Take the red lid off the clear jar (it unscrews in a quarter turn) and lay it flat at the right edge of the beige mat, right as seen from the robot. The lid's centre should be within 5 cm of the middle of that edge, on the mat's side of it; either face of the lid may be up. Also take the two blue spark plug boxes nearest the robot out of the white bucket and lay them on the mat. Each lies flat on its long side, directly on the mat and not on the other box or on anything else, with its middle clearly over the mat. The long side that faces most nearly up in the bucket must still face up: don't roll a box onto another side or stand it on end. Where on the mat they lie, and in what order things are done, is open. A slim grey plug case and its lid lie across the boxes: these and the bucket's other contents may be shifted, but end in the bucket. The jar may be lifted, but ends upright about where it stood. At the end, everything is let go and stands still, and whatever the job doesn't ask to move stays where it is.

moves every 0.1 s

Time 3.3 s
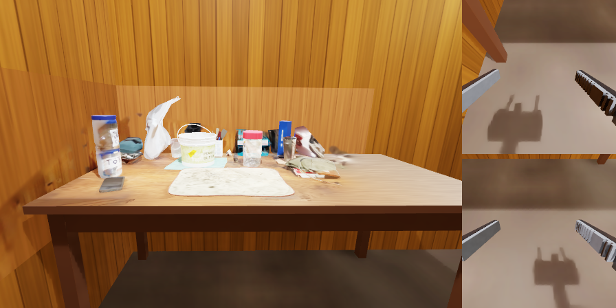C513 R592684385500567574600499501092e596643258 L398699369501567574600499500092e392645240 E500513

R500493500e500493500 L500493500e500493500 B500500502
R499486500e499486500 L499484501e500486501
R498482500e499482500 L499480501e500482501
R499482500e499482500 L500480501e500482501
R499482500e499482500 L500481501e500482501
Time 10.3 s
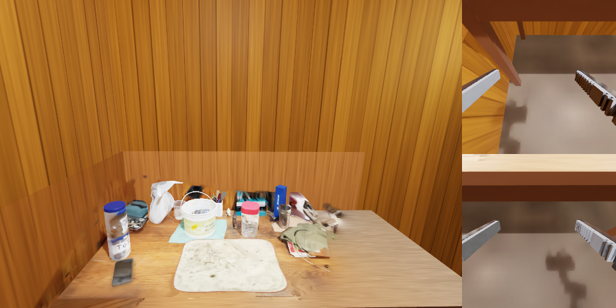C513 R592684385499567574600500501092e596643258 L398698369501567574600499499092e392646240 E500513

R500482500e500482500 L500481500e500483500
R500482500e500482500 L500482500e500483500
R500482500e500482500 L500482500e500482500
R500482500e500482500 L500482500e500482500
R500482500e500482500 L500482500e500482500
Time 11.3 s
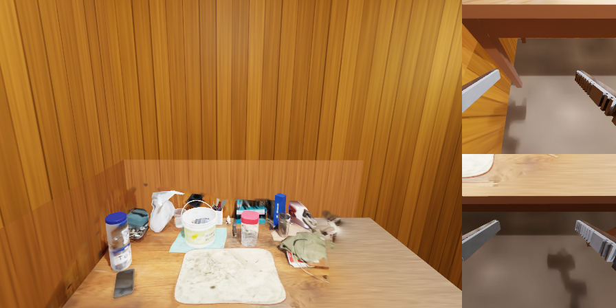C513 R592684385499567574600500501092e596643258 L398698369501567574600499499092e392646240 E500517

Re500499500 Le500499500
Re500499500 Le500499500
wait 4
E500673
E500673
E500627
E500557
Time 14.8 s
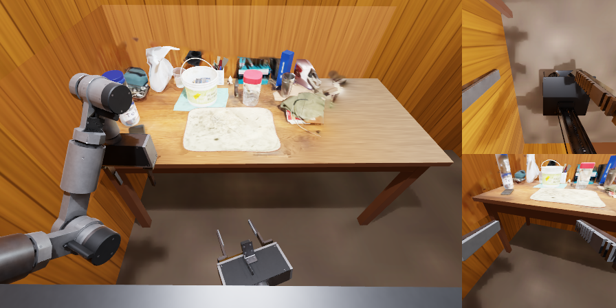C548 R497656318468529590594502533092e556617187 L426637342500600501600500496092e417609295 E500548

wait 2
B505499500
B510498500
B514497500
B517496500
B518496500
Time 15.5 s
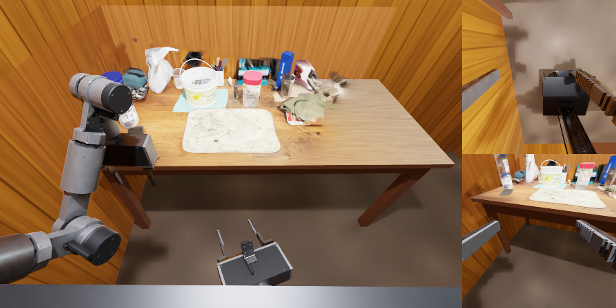C548 R497656318468529590594502533092e556617187 L426637342500600501600500496092e417609295 E500548

B518496500
B518496500
B518496500
B518495500
B518495500
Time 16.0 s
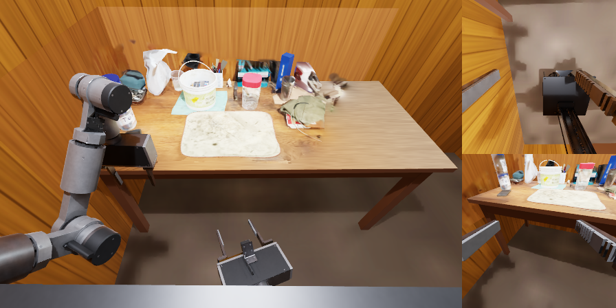C548 R497656318468529590594502533092e556617187 L426637342500600501600500496092e417609295 E500548

B518495500
B518496500
B518496500
B518496500
B518496500
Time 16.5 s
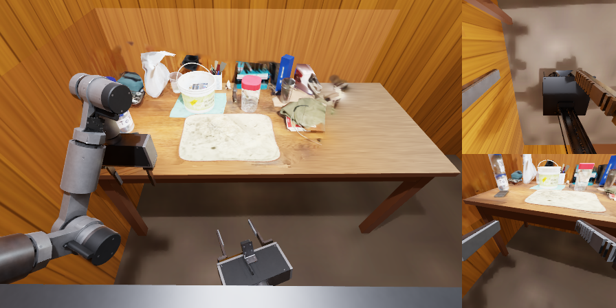C548 R497656318468529590594502533092e556617187 L426637342500600501600500496092e417609295 E500548

B518496500
B518496500
B518495500
B518495500
B518495500
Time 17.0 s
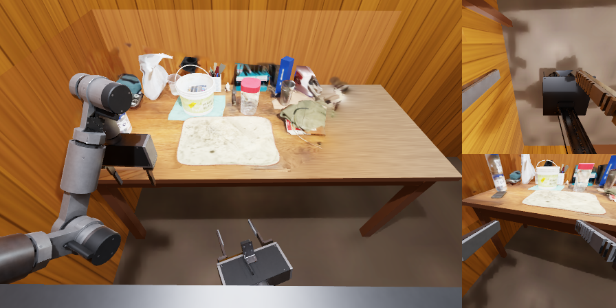C548 R497656318468529590594502533092e556617187 L426637342500600501600500496092e417609295 E500548

B518496500
B518496500
B518496500
B518496500
B518495500
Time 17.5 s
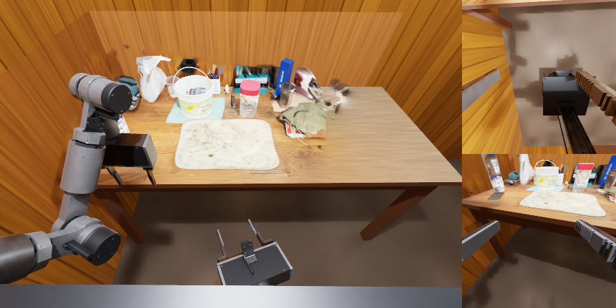C548 R497656318468529590594502533092e556617187 L426637342500600501600500496092e417609295 E500548

B518495500
B518495500
B518496500
B518496500
B518496500
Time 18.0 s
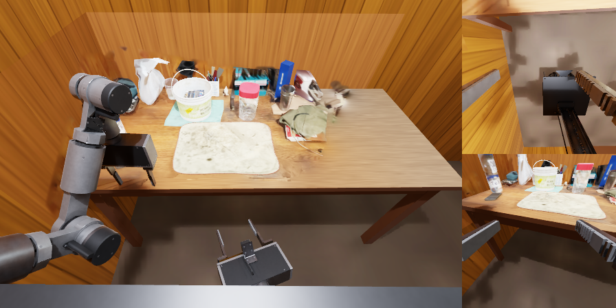C548 R497656318468529590594502533092e556617187 L426637342500600501600500496092e417609295 E500548

B518496500
B518496500
B518495500
B518495500
B518495500
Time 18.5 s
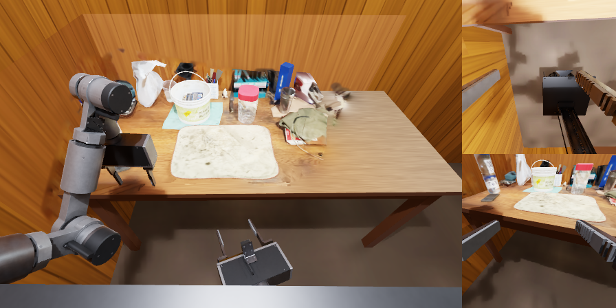C548 R497656318468529590594502533092e556617187 L426637342500600501600500496092e417609295 E500548

B518496500
B518496499
B518496499
B518496500
B518496500
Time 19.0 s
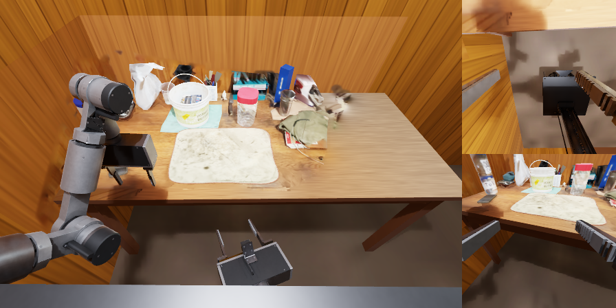C548 R497656318468529590594502533092e556617187 L426637342500600501600500496092e417609295 E500548

B518495500
B518495500
B518495500
B518496500
B518496500
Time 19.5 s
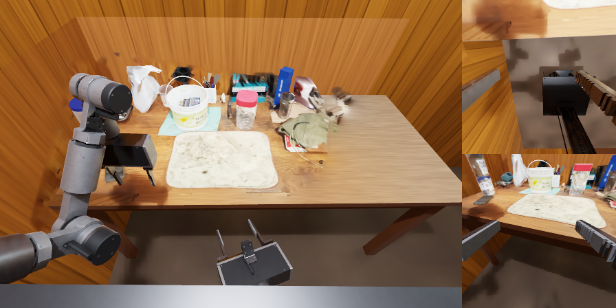C548 R497656318468529590594502533092e556617187 L426637342500600501600500496092e417609295 E500548

B518496500
B518496500
B518496500
B518495500
B518495500
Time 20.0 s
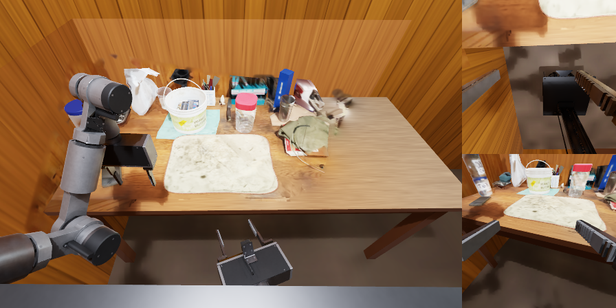C548 R497656318468529590594502533092e556617187 L426637342500600501600500496092e417609295 E500548

B518495500
B518496500
B518496500
B518496500
B518496500
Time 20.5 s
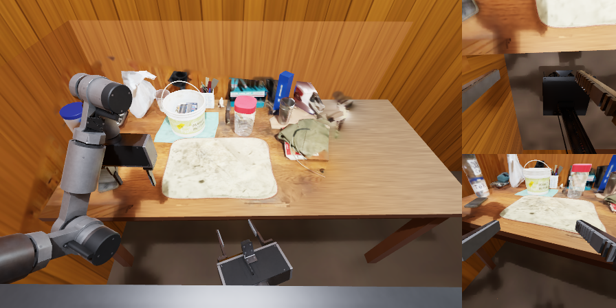C548 R497656318468529590594502533092e556617187 L426637342500600501600500496092e417609295 E500548

B518496500
B518496500
B518495500
B518495500
B518495500
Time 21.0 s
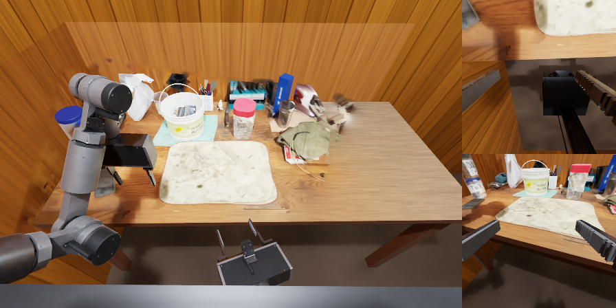C548 R497656318468529590594502533092e556617187 L426637342500600501600500496092e417609295 E500548

B518496500
B518496500
B518496500
B518496500
B518495500
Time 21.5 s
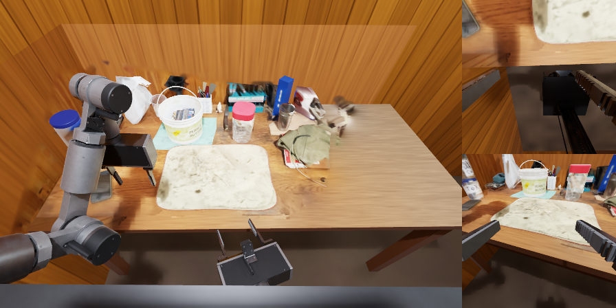C548 R497656318468529590594502533092e556617187 L426637342500600501600500496092e417609295 E500548

B518495500
B518495500
B518496500
B518496500
B518496500
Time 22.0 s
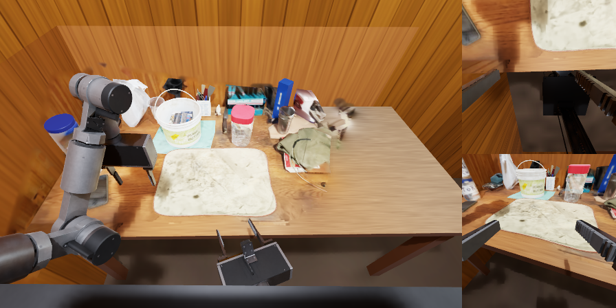C548 R497656318468529590594502533092e556617187 L426637342500600501600500496092e417609295 E500548

B518496500
B518495500
B518495500
B518495500
B518496500
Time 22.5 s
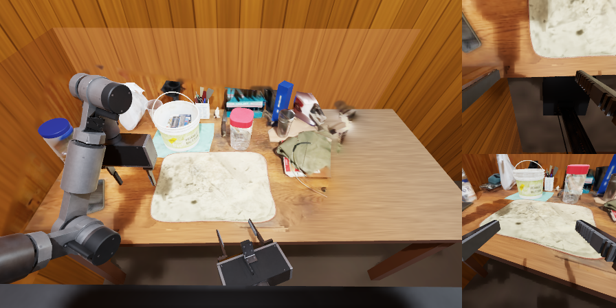C548 R497656318468529590594502533092e556617187 L426637342500600501600500496092e417609295 E500548

B518496499
B517496499
B517496500
B518496500
B518496500
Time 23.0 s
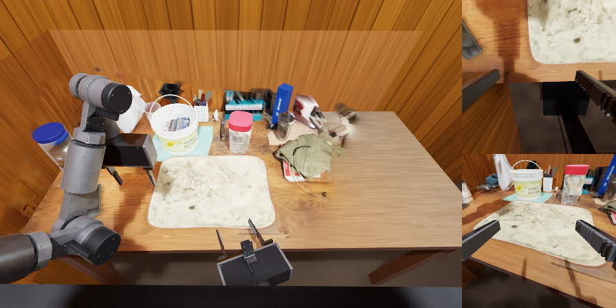C548 R497656318468529590594502533092e556617187 L426637342500600501600500496092e417609295 E500548

B518495500
B518495500
B518495500
B518496500
B518496500
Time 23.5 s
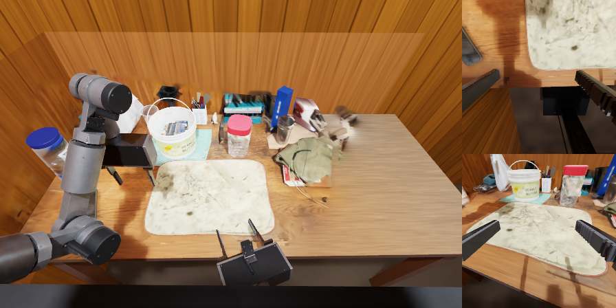C548 R497656318468529590594502533092e556617187 L426637342500600501600500496092e417609295 E500548

B518496500
B518496500
B518496500
B518495500
B518495500
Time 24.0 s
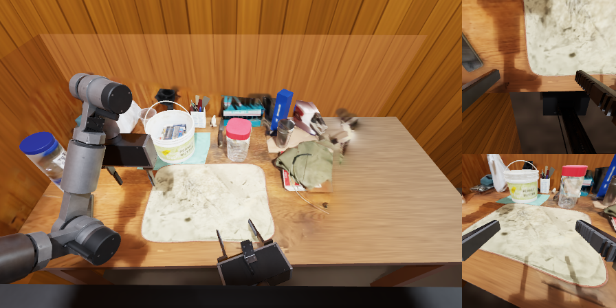C548 R497656318468529590594502533092e556617187 L426637342500600501600500496092e417609295 E500548

B518495500
B518496500
B518496500
B518496500
B518496500
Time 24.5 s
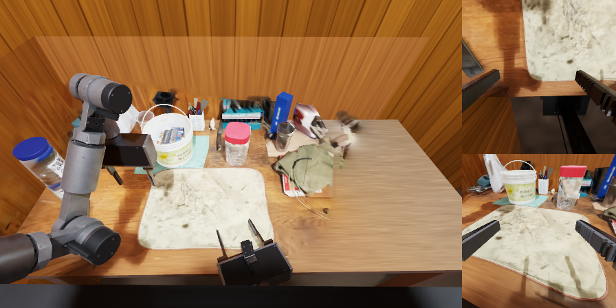C548 R497656318468529590594502533092e556617187 L426637342500600501600500496092e417609295 E500548

B518496500
B518495499
B518495500
B518495500
B518496500
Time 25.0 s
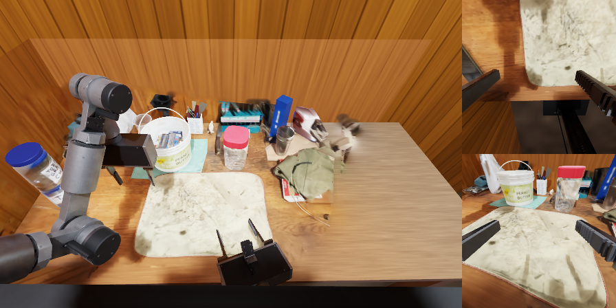C548 R497656318468529590594502533092e556617187 L426637342500600501600500496092e417609295 E500548

B518496500
B518496500
B518496500
B518496500
B518495500
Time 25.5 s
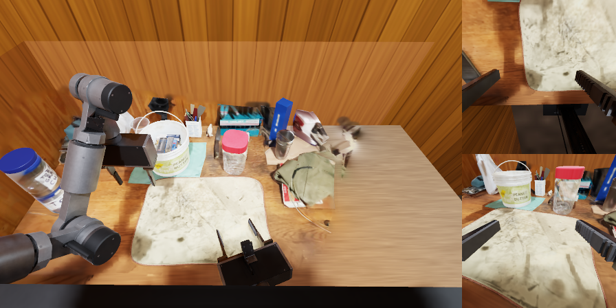C548 R497656318468529590594502533092e556617187 L426637342500600501600500496092e417609295 E500548

B518495500
B518495500
B518496500
B518496500
B518496499
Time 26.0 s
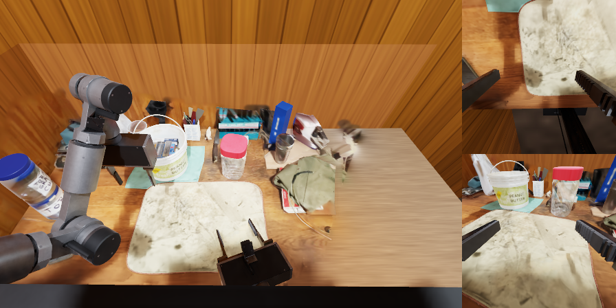C548 R497656318468529590594502533092e556617187 L426637342500600501600500496092e417609295 E500548

B518496499
B518495500
B518495500
B518495500
B518496500
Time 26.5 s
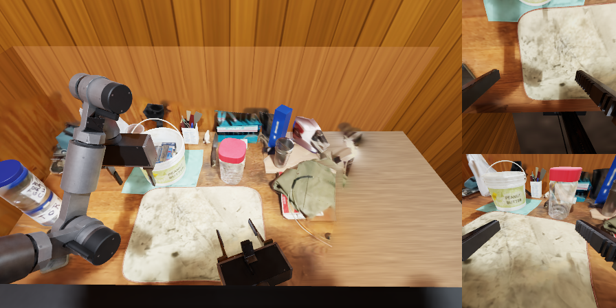C548 R497656318468529590594502533092e556617187 L426637342500600501600500496092e417609295 E500548

B518496500
B518496500
B518496500
B518496500
B518496500
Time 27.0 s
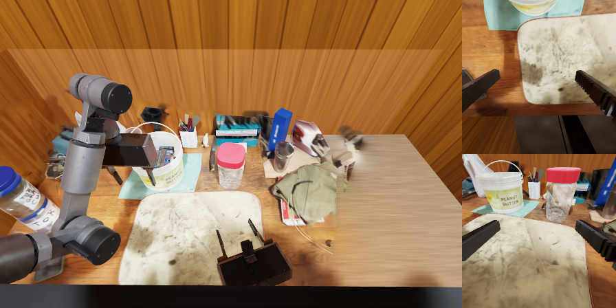C548 R497656318468529590594502533092e556617187 L426637342500600501600500496092e417609295 E500548

B518495500
B518495500
B518495500
B518496500
B518496500
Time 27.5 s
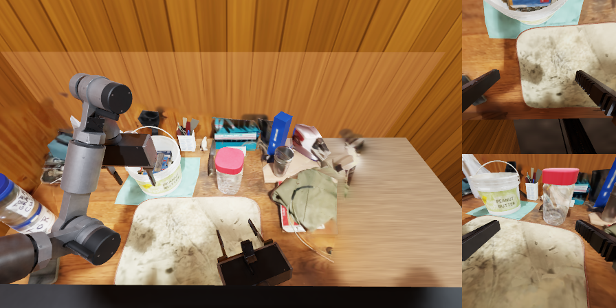C548 R497656318468529590594502533092e556617187 L426637342500600501600500496092e417609295 E500548

B518496500
B518496500
B518496500
B518495500
B518495500
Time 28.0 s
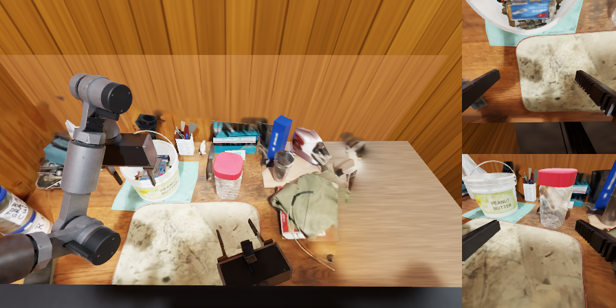C548 R497656318468529590594502533092e556617187 L426637342500600501600500496092e417609295 E500548

B518495500
B518496500
B518496500
B518496500
B518496500
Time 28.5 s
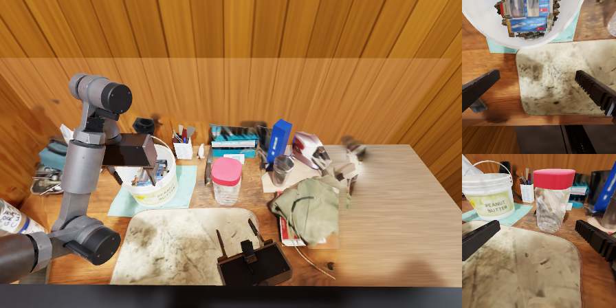C548 R497656318468529590594502533092e556617187 L426637342500600501600500496092e417609295 E500548

B518496499
B518495499
B518495500
B518495500
B518496500
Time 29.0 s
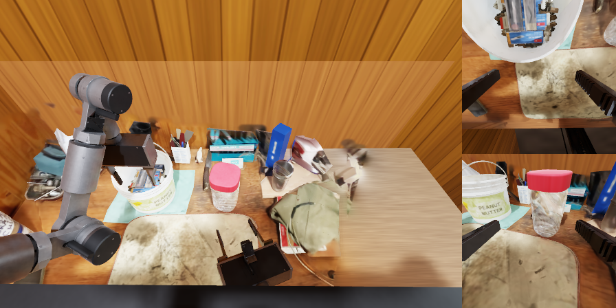C548 R497656318468529590594502533092e556617187 L426637342500600501600500496092e417609295 E500548

B518496500
B518496500
B513497500
B508497500
hold
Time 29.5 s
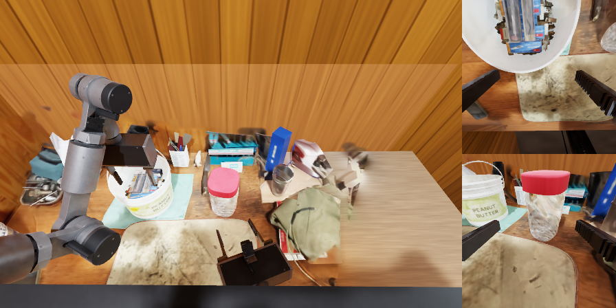C548 R497656318468529590594502533092e556617187 L426637342500600501600500496092e417609295 E500548

hold
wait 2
L496505503499500500500
L492511506
L484523512499498501500
L478534517499496501500
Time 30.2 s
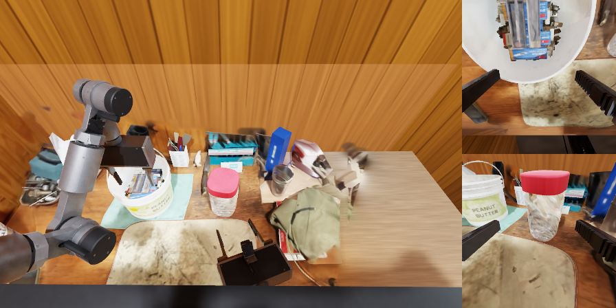C548 R497656318468529590594502533092e556617187 L422644347500600500600500498092e414610294 E500548

L482540512
L490542507
L495531503
L499519501
L500509499
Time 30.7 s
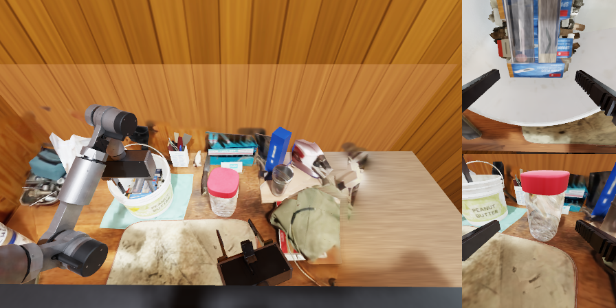C548 R497656318468529590594502533092e556617187 L418660349500600500600500500092e409616290 E500548

hold
hold
hold
L498506499
L497513499501500500500
L498517499
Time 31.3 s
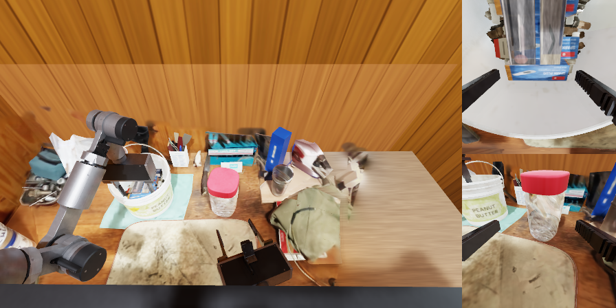C548 R497656318468529590594502533092e556617187 L417664349500600501600500500092e408617288 E500548

L499519498
L499515499
L499512499
L500506500
hold
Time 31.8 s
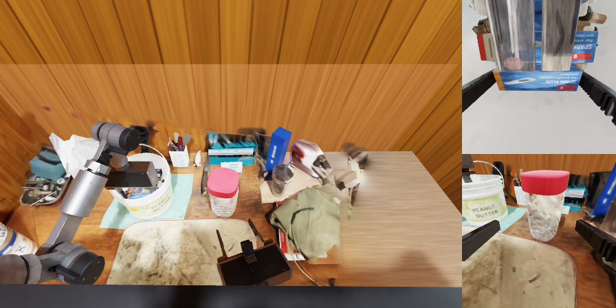C548 R497656318468529590594502533092e556617187 L417671348500600500600500500092e407620285 E500548

L500499500500500499477
L500500500500500499477
L500500500500500500486
L500499500500500500487
L500499500500500500487
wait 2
L500495499
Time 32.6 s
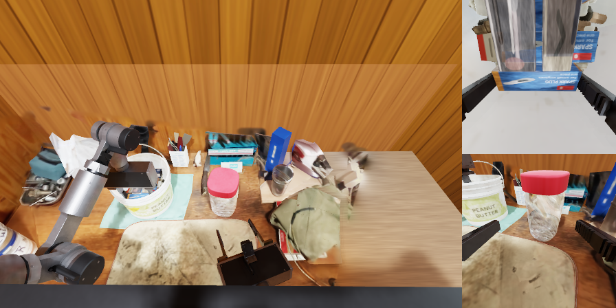C548 R497656318468529590594502533092e556617187 L417671348500600500600500499084e407620285 E500548

L500489498
L500476498
L500465499
L501458500
L501454501
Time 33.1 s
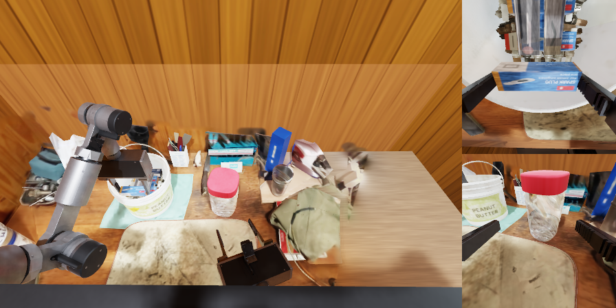C548 R497656318468529590594502533092e556617187 L416657347500600500600500499084e408616290 E500548

L500466501
L500479501
L500490500
hold
hold
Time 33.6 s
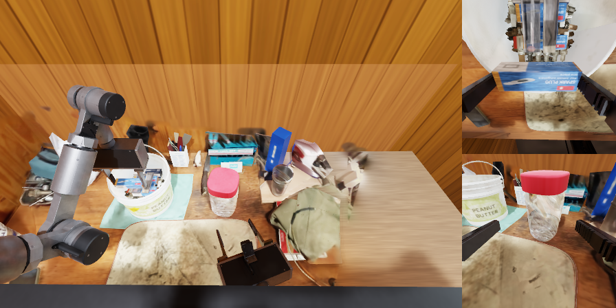C548 R497656318468529590594502533092e556617187 L416647347500600500600500499084e410612293 E500548

hold
L503499495
L507500489
L514499477
L520500466
L521505464
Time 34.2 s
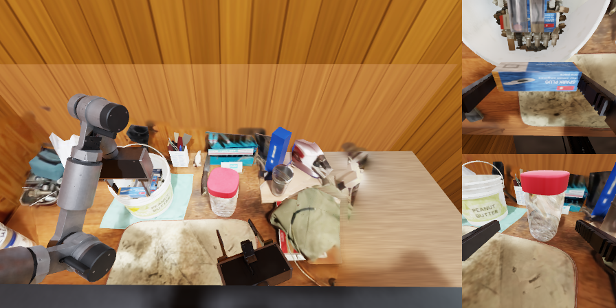C548 R497656318468529590594502533092e556617187 L422646339500600501600500500084e414615289 E500548

L521508464
L516523471
L512535479
L510547481
L509554483
